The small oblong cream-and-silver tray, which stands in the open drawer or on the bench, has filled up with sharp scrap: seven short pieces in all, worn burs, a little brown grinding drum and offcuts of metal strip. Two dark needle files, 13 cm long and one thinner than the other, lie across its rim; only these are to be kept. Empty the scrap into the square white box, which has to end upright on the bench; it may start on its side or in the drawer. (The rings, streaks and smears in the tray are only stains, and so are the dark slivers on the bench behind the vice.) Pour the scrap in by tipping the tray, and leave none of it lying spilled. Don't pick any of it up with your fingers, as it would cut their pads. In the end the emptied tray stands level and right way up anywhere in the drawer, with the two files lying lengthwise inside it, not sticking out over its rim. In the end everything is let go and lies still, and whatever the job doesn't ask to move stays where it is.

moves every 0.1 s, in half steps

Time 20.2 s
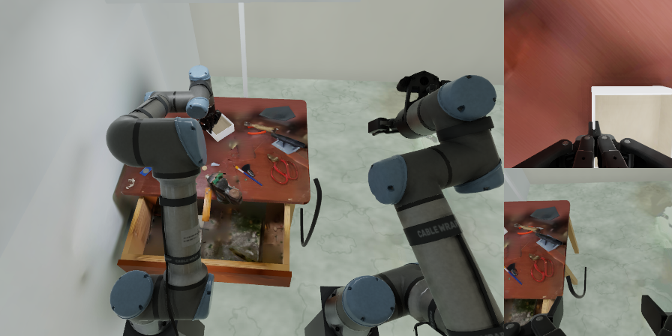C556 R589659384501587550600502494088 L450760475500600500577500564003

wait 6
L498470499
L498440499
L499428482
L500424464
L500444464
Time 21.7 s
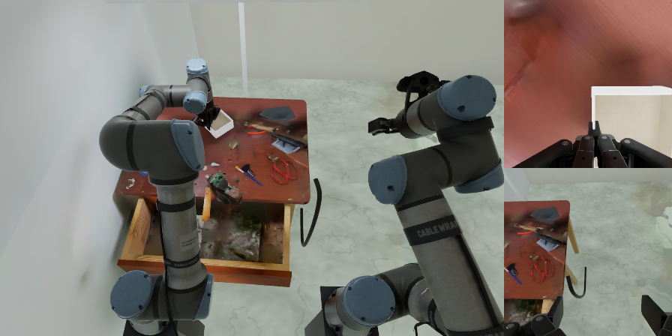C556 R589659384501587550600502494088 L451750471500600500577500564003

L501498496
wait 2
L491506488
L470520464
L445538433
L424554402
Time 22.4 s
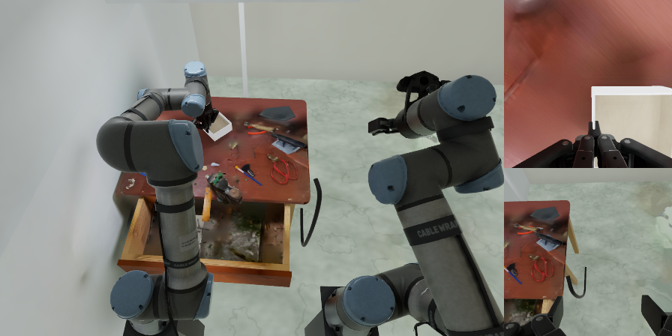C556 R589659384501587550600502494088 L449751469500600500577500564003

L418560387
L429554395
L450538424
L469522451
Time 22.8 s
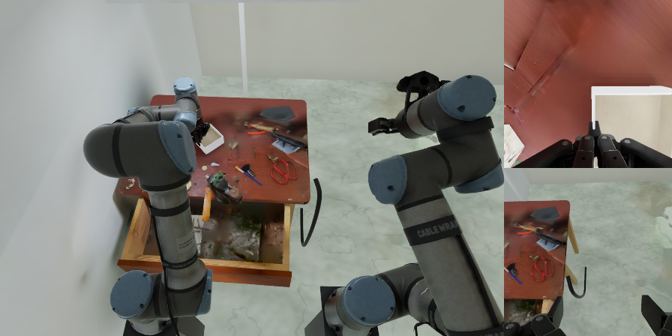C556 R589659384501587550600502494088 L439758455500600500577500564003

L484512475
L491506488
L495502494
L497500498
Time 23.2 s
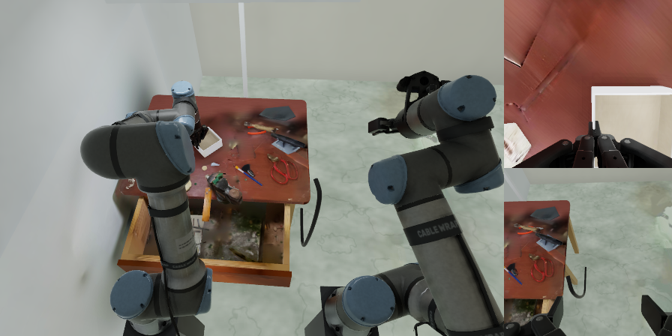C556 R589659384501587550600502494088 L438759453500600500577500564003

hold
hold
hold
L497500500500498500514
L498500499500498500514
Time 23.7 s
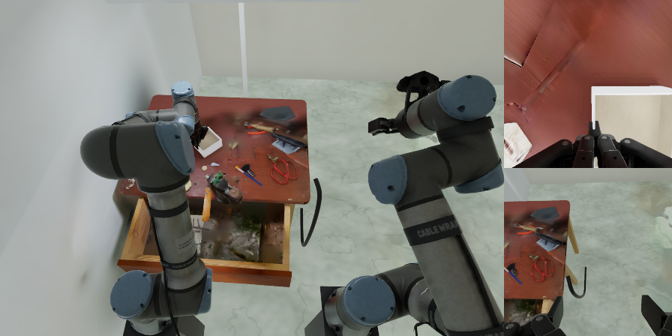C556 R589659384501587550600502494088 L438759453500600500577500564003

L500500500500498500514
L500500500500498500514
L500500500500500500505
hold
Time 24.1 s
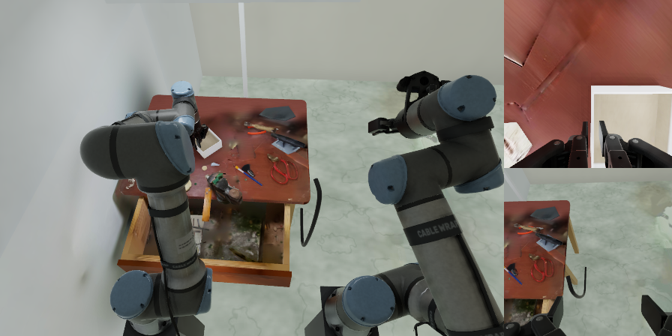C556 R589659384501587550600502494088 L438759453500600500577500564016

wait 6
L500470500
L500440500
L500422470
L504412442
L506412414
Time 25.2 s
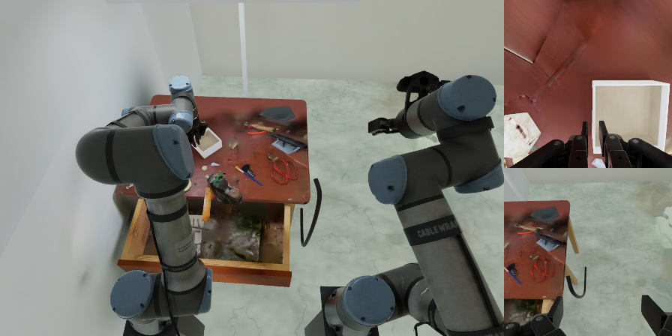C556 R589659384501587550600502494088 L438751450500600500577500564016

L507416392
L505436411
L503458437
L501476463
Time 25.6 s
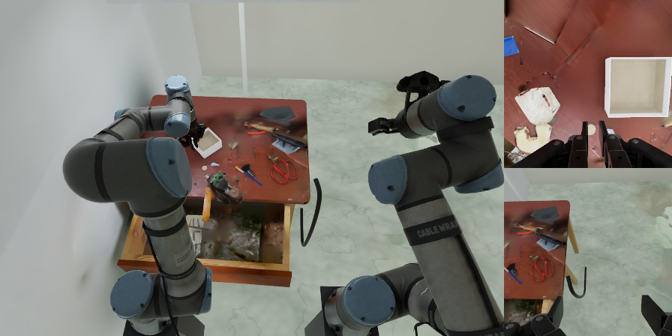C556 R589659384501587550600502494088 L439742440500600500577500564016

L500490480
L500496490
L499500494
hold
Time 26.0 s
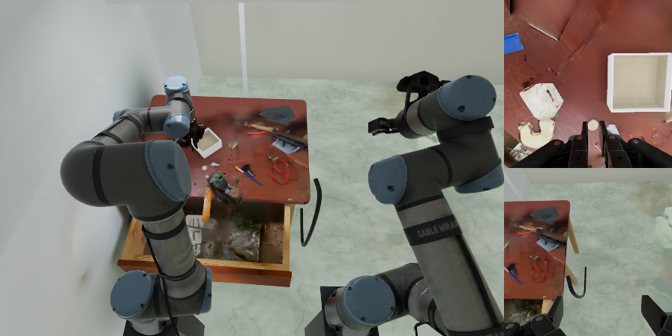C556 R589659384501587550600502494088 L439741438500600500577500564016

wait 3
L496502492498494499500
L486508466499482494500
L472516428497462488500
L460526384496438482500
L454538344494416475500
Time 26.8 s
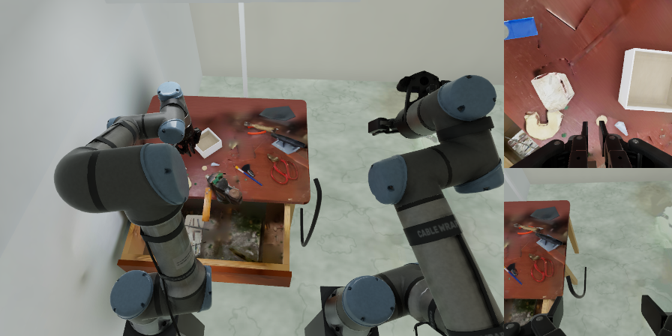C556 R589659384501587550600502494088 L436743430504600499567498574016

L458548309493398470500
L472558287490388464500
L491564279489382461500
L509568285488384463500
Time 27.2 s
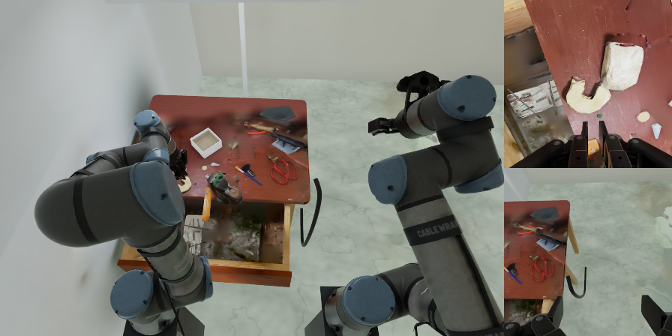C556 R589659384501587550600502494088 L431749406518598500528494596016

L526566305488392463500
L533558339489408469500
L531546380491430476500
L524530423495454484500
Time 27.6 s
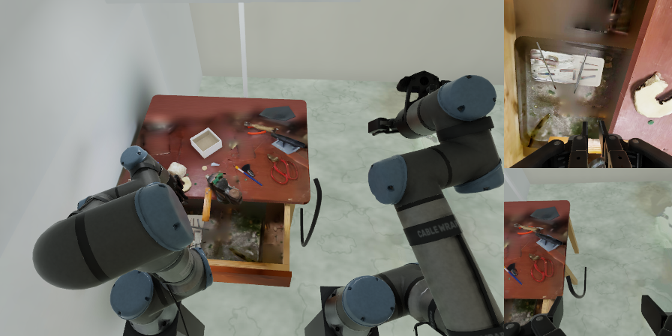C556 R589659384501587550600502494088 L434757385530595506488498599016

L516518457497472490500
L509508479498486496500
L504504491498494499500
L502502497
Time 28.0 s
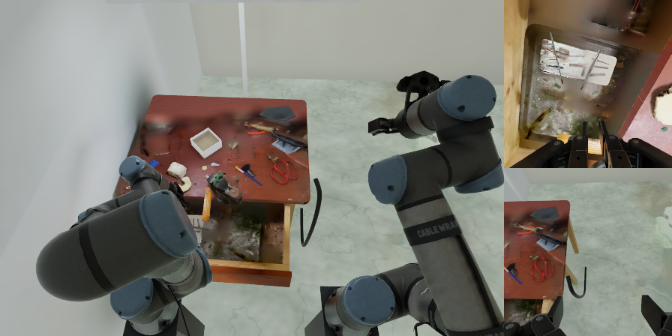C556 R589659384501587550600502494088 L436758381532594507480499598016

hold
hold
L500506500
L499520502
L498542503
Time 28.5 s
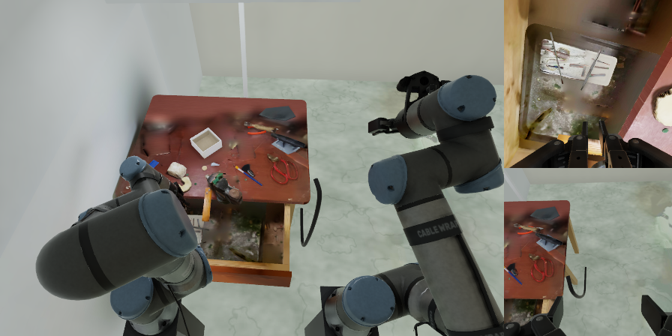C556 R589659384501587550600502494088 L436759381532594507480500598016

L499568502501498498500
L501594498
L504614491
L509626482501496498500
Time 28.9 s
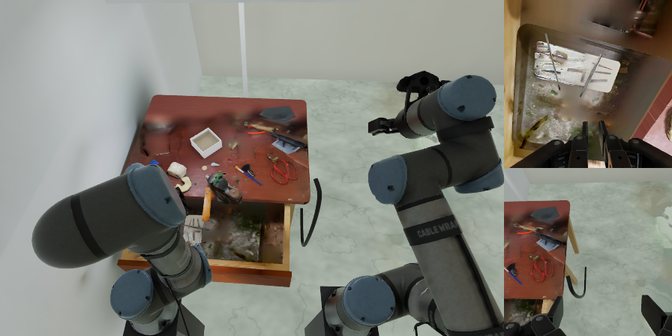C556 R589659384501587550600502494088 L436769381532594508479499598016

L516632469
L522630459498496499500
L527624448
L532610439498496499500
